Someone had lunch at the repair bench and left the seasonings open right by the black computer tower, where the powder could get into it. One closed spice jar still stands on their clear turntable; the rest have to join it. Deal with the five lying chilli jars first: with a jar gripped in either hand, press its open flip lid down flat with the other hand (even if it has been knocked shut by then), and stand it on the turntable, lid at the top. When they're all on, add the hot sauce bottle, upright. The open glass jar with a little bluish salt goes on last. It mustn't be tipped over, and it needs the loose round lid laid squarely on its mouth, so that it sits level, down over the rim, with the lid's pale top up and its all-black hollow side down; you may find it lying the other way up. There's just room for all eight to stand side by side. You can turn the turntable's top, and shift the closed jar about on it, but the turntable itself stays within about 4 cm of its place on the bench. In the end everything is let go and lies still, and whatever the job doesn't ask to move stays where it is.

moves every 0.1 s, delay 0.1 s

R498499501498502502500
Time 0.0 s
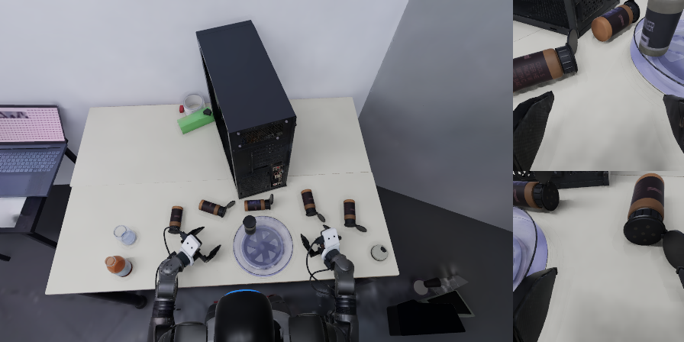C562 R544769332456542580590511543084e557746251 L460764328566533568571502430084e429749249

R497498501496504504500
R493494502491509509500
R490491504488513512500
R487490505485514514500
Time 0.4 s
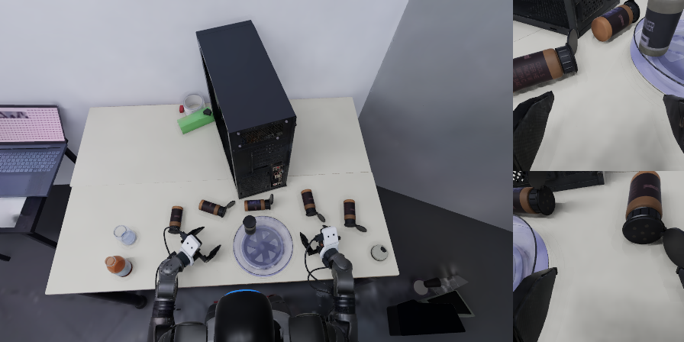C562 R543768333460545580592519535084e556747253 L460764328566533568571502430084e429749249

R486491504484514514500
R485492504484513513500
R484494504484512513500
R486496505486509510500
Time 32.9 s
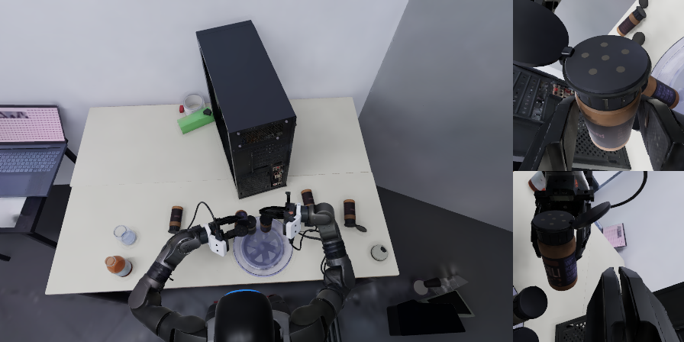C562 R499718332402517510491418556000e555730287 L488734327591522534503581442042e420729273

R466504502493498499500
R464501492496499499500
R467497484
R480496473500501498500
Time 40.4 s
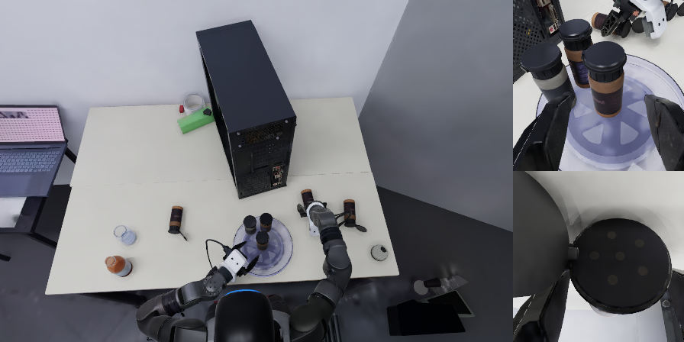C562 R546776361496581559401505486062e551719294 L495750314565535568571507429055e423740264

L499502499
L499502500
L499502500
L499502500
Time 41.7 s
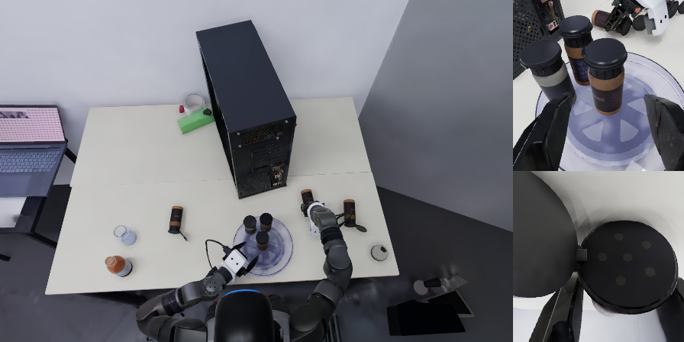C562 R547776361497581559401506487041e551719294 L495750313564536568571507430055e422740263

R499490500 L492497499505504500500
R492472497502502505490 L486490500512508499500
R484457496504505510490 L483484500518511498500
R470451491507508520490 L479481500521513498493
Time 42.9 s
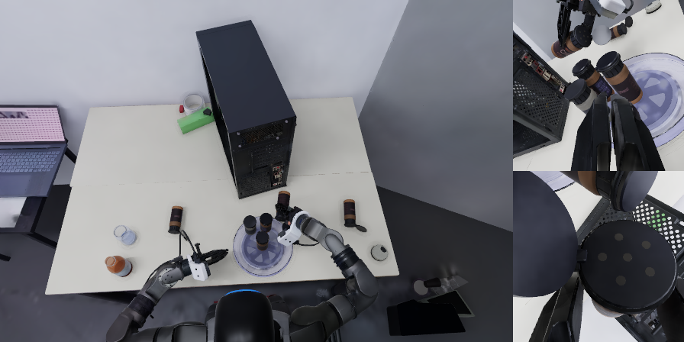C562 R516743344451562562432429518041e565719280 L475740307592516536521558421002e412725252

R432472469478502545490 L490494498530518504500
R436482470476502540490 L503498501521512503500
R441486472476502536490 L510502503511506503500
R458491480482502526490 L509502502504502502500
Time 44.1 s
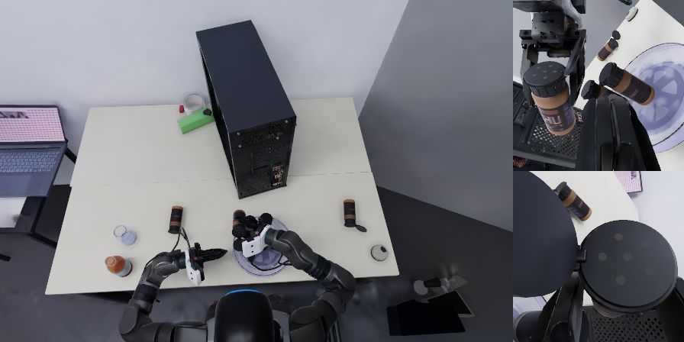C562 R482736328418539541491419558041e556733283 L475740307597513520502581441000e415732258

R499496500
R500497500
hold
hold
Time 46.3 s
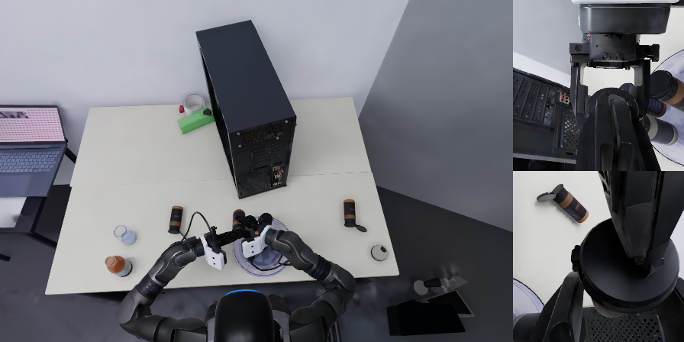C562 R482735328417537542492418557041e556733283 L487726317590523536503581441000e414725265

L491498495
L485492485
L475488484
L471485486
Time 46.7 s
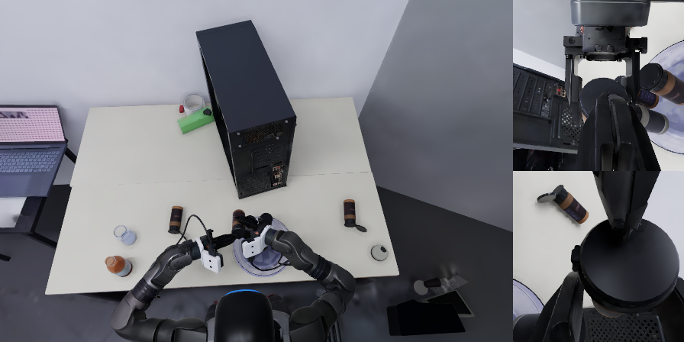C562 R482735328417537541492418557041e556733283 L483726314589527538502580440000e413723261

L480488494503501498500
L490491499503501499500e499501494
L498495501
L498499502
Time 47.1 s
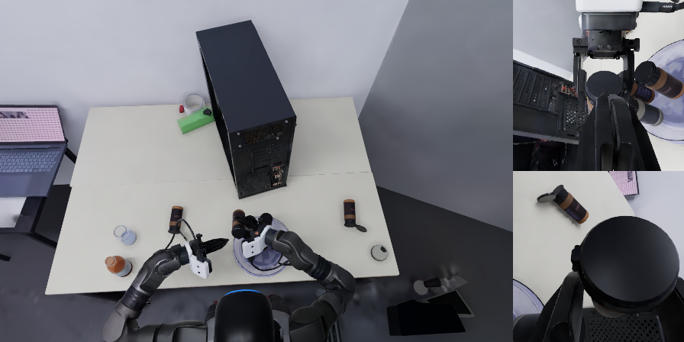C562 R482735328417537541492418557041e556733283 L478723311590525537502581441000e411719255

L498500502
L498500502
L498500502
L498501502
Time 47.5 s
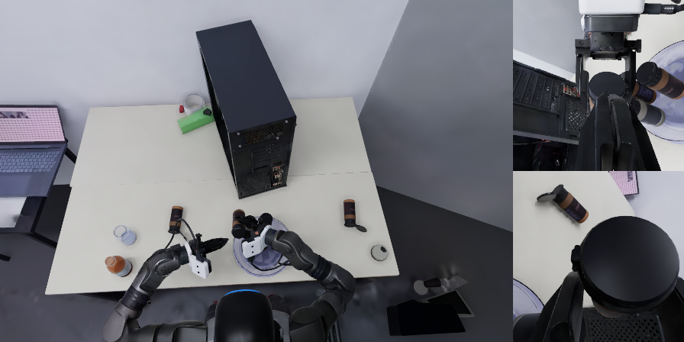C562 R482735328417537542492418557041e556733283 L478722311590525537502581441000e411720255

hold
hold
hold
hold
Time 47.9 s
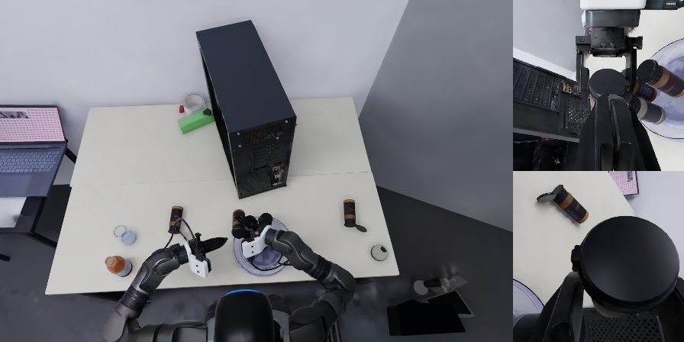C562 R482735328417537542492418557041e556733283 L477723311589525537502581441000e411720255

R510498501495502501490 L496505502505498504500
R519495502490505503490 L493509504508496508500
R541492500479511507490 L483518510516494519500
R558490498470515509490 L476523514522492527500
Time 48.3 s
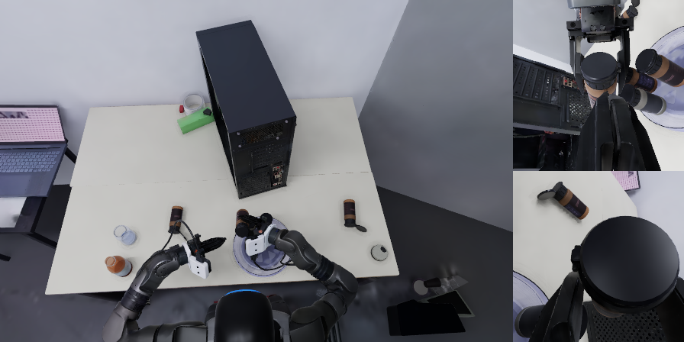C562 R486734328418539542496423563041e558732281 L475725312586529542498584446000e411719254

R567496491464518509490 L469529519525493534500
R566499486462519510490 L465530522525494537500
R553515492461519510490 L462530524522498540514
R541526503460519511490 L459533525519500542508
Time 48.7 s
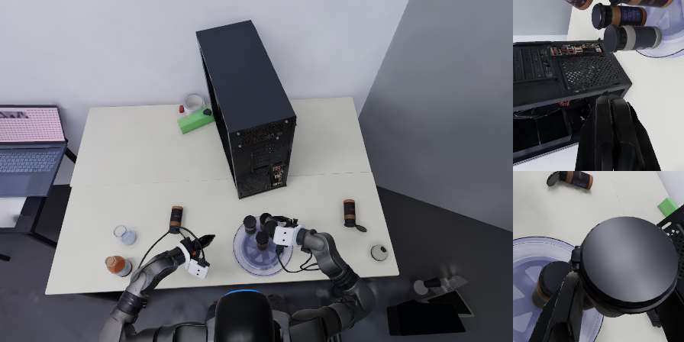C562 R509735326424551541518457588041e566729273 L464736319567547557466588468002e410717252

R522545514465516510490 L456532527515504542521
R510559518470513508490 L453534527512507543517
R500559512481507504490 L449532525507508544529
R501551507491504500490 L446532521504508544520
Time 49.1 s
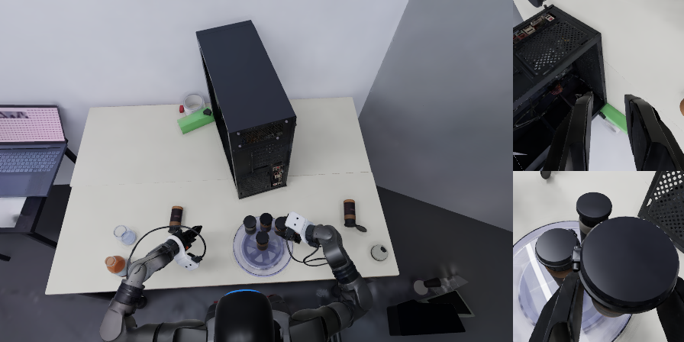C562 R514746329424556533536493593041e565730273 L451745327546561565429569486024e410716256

R501534501 L445528515499508544527
R501523500 L443525512495508544518
R501513500 L452527509493506536510
R501509500 L459532506491504528500
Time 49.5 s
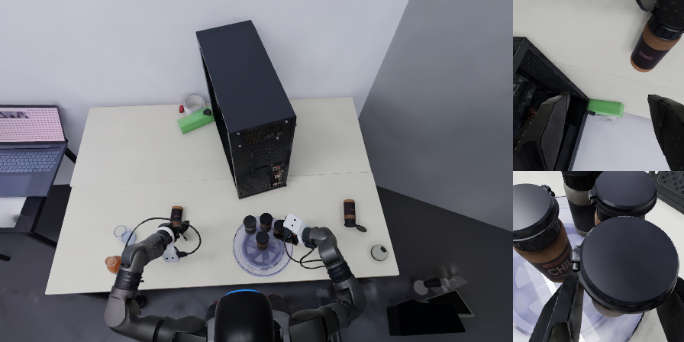C562 R514760331425558532540500592041e562735273 L430753335514577562402519498060e412714265

R501506499 L473530504494502517500
R501504498 L483523504497501510500
R501503498 L492513502499500505500
R501502498 L495504502
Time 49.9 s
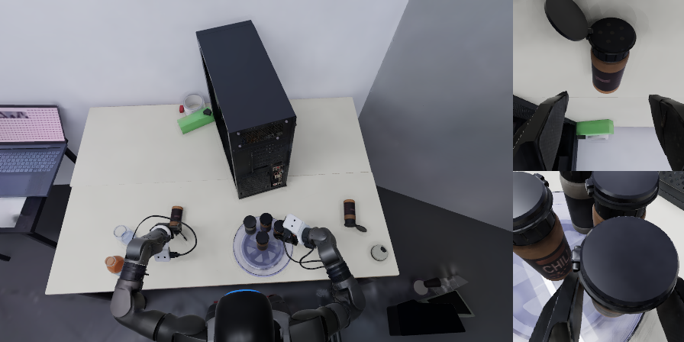C562 R514761331426559532540500592041e561736273 L422763336501583555400501500061e414716269

R501502498 L497500501
R500502498 L498499501
R500501498 L499499502
L499499501
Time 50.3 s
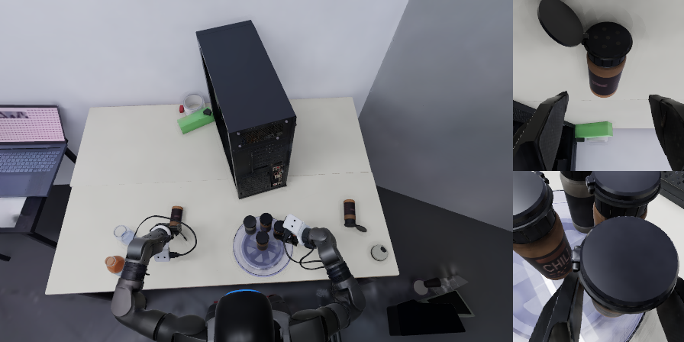C562 R514762331426559532540500592041e561736273 L421763336500584555400500500061e414716270

L499499502
L499498502
L499499501
hold
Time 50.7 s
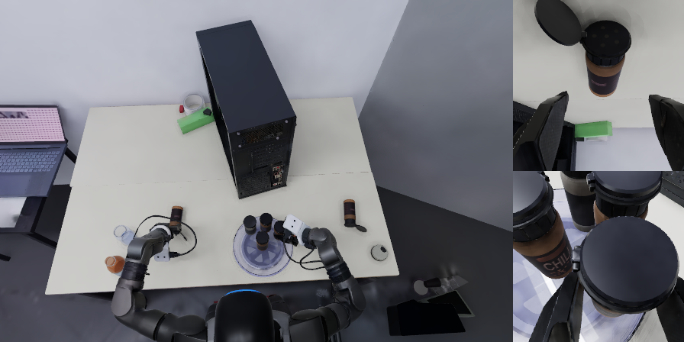C562 R515762331426559532540500592041e562736272 L421763336499583555400499500061e414717270

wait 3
R500500500500500500515 L500508503
R500500500500500500515 L500515507
R500500500500500500512 L500529514
L499537518
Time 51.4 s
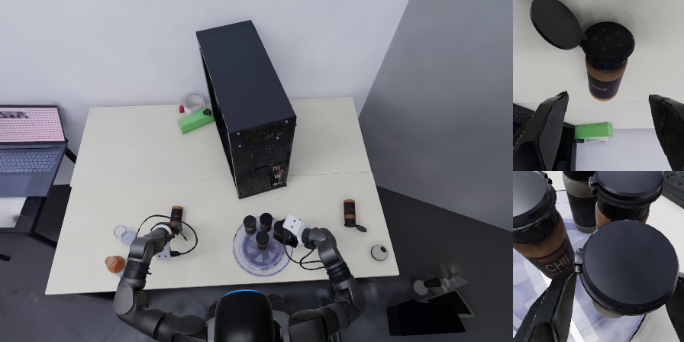C562 R514762331426559532539500592054e562736272 L421767338500583556400499500061e415718271

R505497498 L498533518
R510494496 L495526515
R519482490 L496516510
R525472487 L497510506e504495508
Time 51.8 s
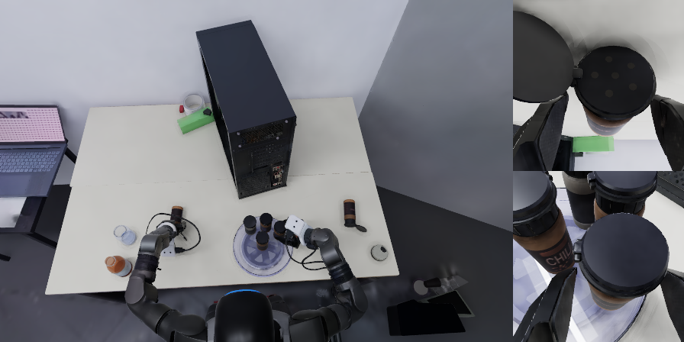C562 R517760330426559532539500592054e563734271 L421778343500583555400500500061e419723276

R524466486 L499504503e500491504
R520466488 L502503500
R511478493 L503505498
R505490498 L502501499
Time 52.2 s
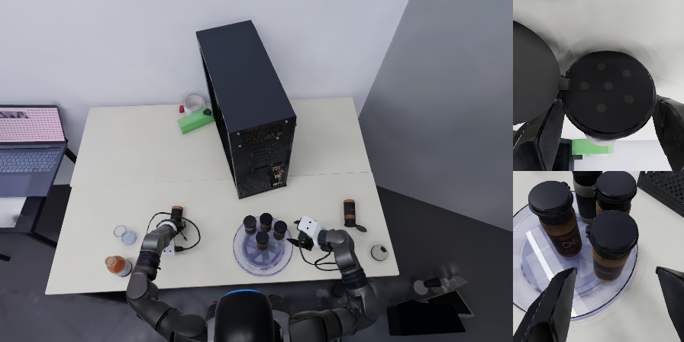C562 R525750325426560532539500592054e568728267 L420779344498583556400498500061e420722278

R501497500
L502500500
hold
hold
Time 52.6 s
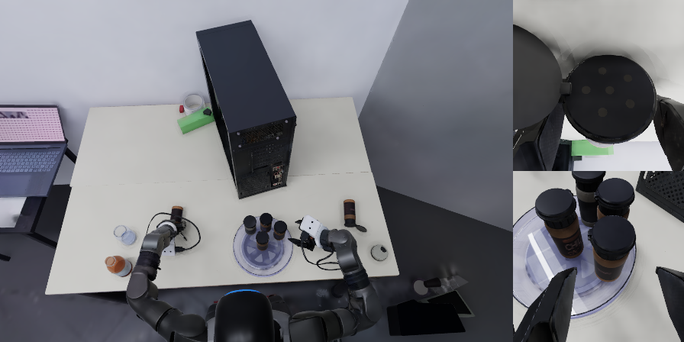C562 R526748325426559532539500592054e569727267 L421780344499583555400498500061e420722278

hold
hold
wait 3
L500500500500501500460
L500500500500501500460
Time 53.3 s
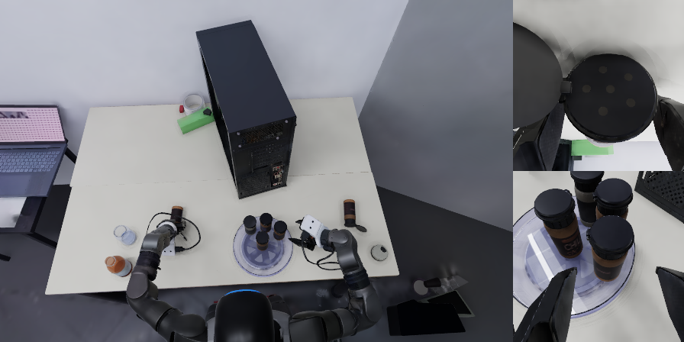C562 R526748325426559532539500592054e569727267 L421780344499583555400498500054e420722278

L500500500500500500460
L499500500500500500460
L499500500500500500460
L500500500500500500460
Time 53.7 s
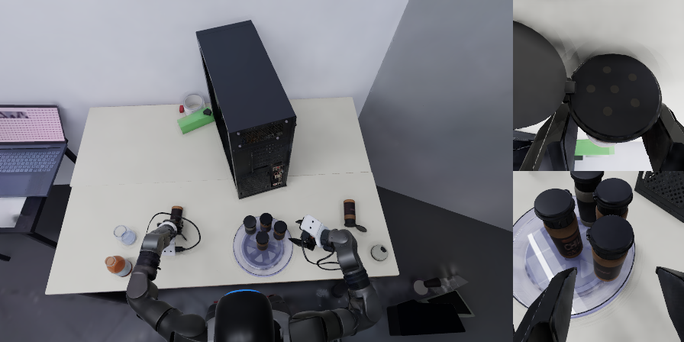C562 R526748325426559532540500592054e569728267 L421780344500583555400499500041e420721278

R496495503505496500500 L500495500
R492489506511492501500 L500491500
R481478513523485502500 L507475497503499495490
R472471518532480503500 L515460495506497490490
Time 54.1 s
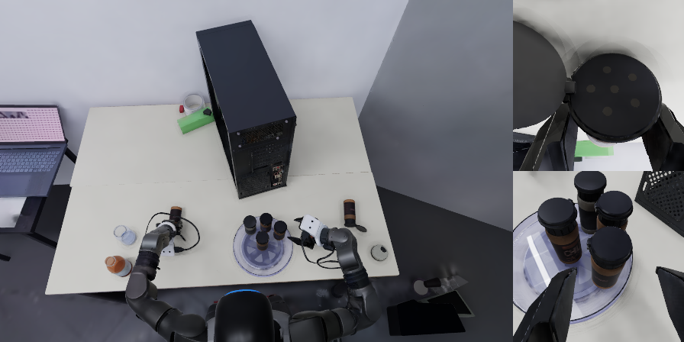C562 R525746326424556532536496593054e568728267 L420779344499584554400498500041e420721278

R461468518539479504486 L530457488510495478490
R455471515541481505486 L544462481512494468490
R462473507537480506473 L554465479511491459490
R472472502533479506479 L559459483509489455490
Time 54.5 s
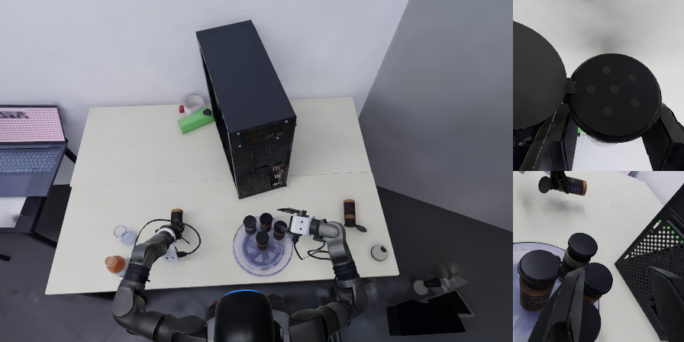C562 R511735333411532532514454588036e561734275 L428769337512578562403522492041e414718267

R484472497528476506475 L561457486503486454490e493495479
R489471495526474506484 L559456486498484456490e496498486
R485472494523475508489 L561458487492484456490
R478473493521476509500 L561463485487484456490
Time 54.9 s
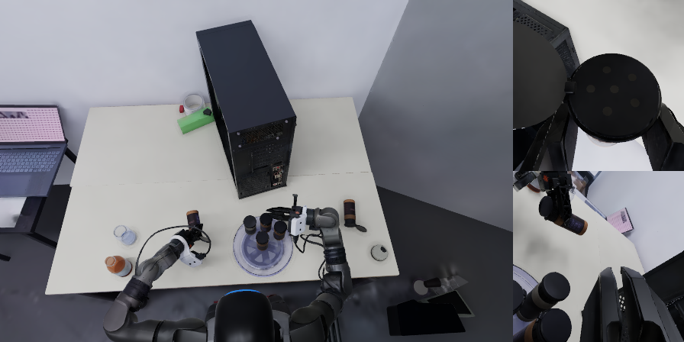C562 R504724333402515513498427568001e553735284 L450756332537563569428566478041e411718260

R475483494514484506500 L563462489484487456490
R477492496508491503500e492491511 L562465489482490458490
R484500497503496500500e502493503 L558468492481494462490
R489499497501497500500 L552473493480495466490
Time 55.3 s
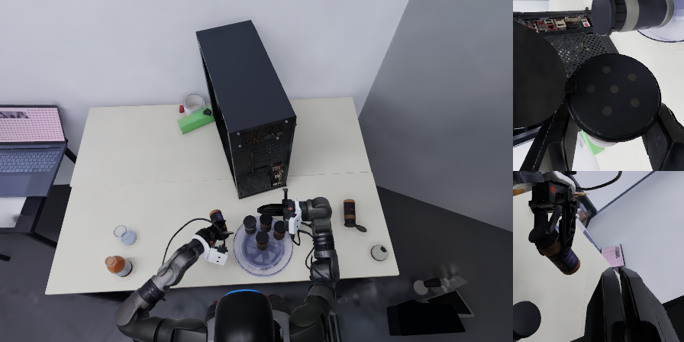C562 R498718333400507498494417556000e546732292 L472744329554551567469586460041e414726263

R493499497 L536483495483497475490
R495497497 L525492496487499484490
R495497497 L511497498493500492490
R495497497 L506498498498500496490
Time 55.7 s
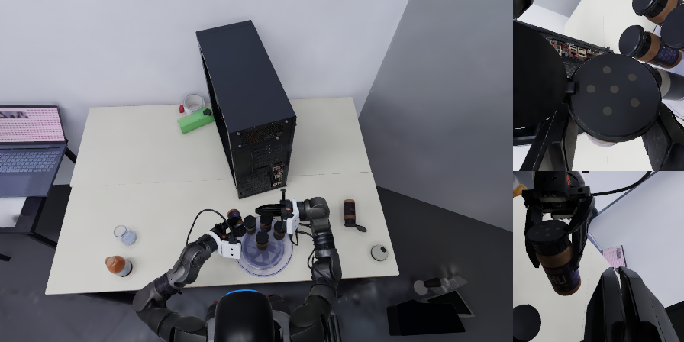C562 R497719332400507497493417556000e547731292 L487735328567542561501582442041e422733272

R496498498 L502499499
R498498499 L502498498
L503498498
L503498498
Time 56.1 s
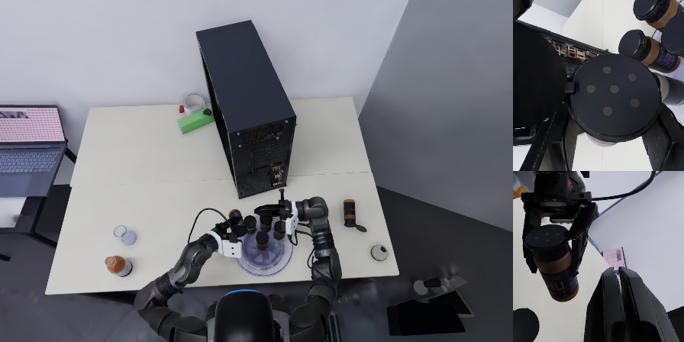C562 R496718332400507496492417555000e547730292 L487735328567542561503581441041e423734273

L502498499
L502499499
hold
hold
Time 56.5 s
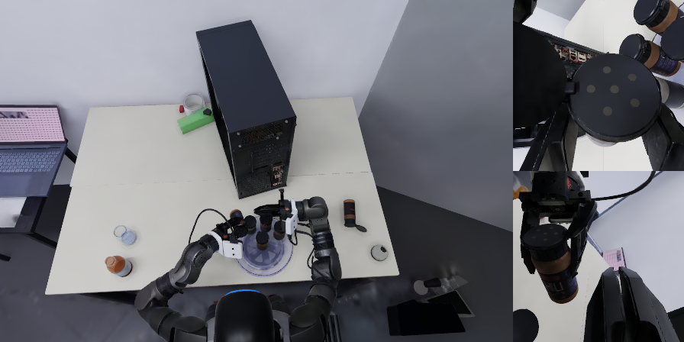C562 R496718332400507496492417555000e547730292 L488735328568541561503581441041e423734273

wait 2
R493500499
R486499497
R472498493500500500500
R461499490500500500500
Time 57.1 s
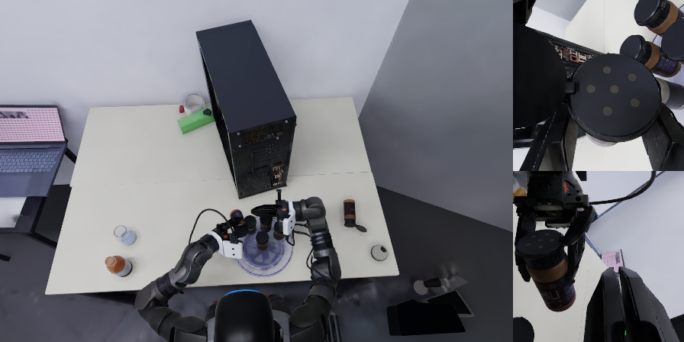C562 R492717331400506496493417555000e547731292 L488735328568541561503581441041e423734273

R470500479
R485501471
R497509466501505496500
R500515465501508494500
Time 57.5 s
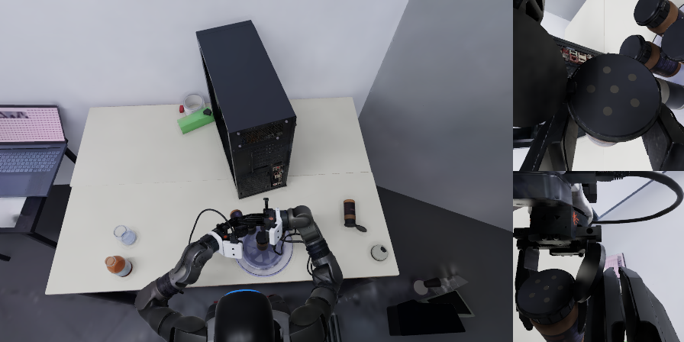C562 R484718323400506496493417555000e549734288 L488735328568541561503581441041e423734273

R503526476501513491500
R505530488502516490500
R504523503502512493500
R501514511502506496500
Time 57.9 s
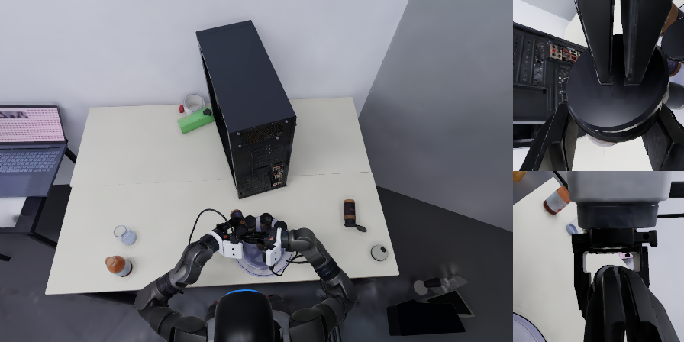C562 R486727315402516510492418556000e557738277 L488735328568541561503581441041e423734273

R500508513501503499500
R501508510
R501506506
R501504504
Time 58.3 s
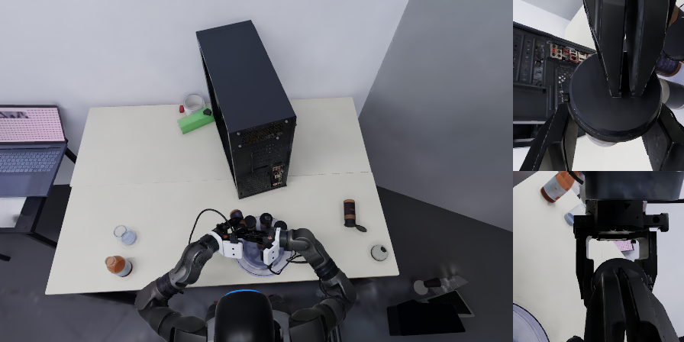C562 R485729317402517513493417555000e557738277 L488735328568541561504581441041e423734273

R511499495
R520493488
R530491488
R534491493
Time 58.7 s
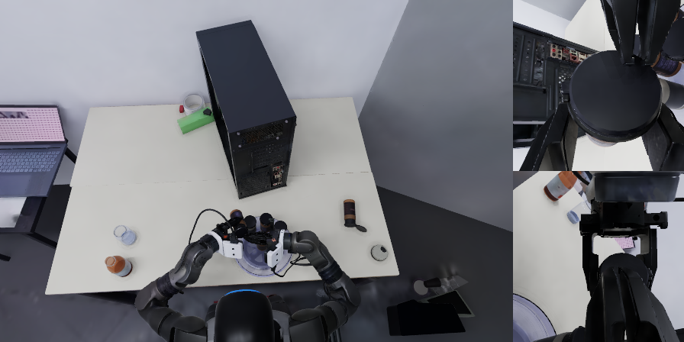C562 R489729315403519514492417556000e559737275 L488735328568541561503581442041e423734273

R525495498
R513497501
R505499501
R504501502
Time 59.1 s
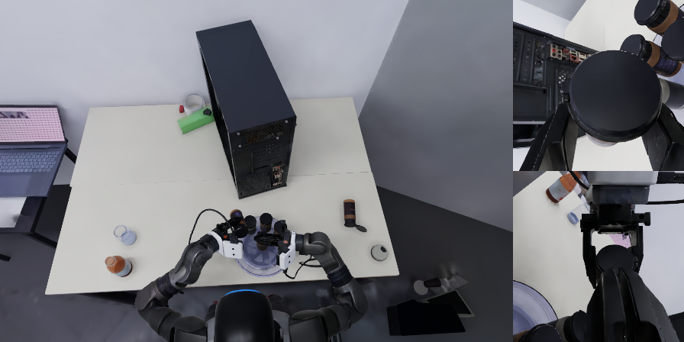C562 R496726314402517513493417555000e563735271 L488735328568541561503581442041e423734273

R504502502
R503502502
R502501501
R502501501
